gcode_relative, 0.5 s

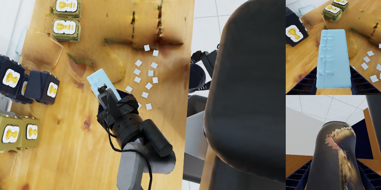R 67 -218 -92, 57 47 -67, -64 77 0, 91. L 330 -51 97, 58 -53 -62, -68 -73 -1, 57. Camera 197 41 873, 4 -15 -99, -97 -24 0

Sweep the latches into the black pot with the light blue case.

T1 G91 G1 X0.0 Y0.0 Z0.0 A0.0 B0.0 C0.0 S50.7
T2 G91 G1 X-52.8 Y39.6 Z2.0 A-0.1 B-0.2 C-11.8 S15.7
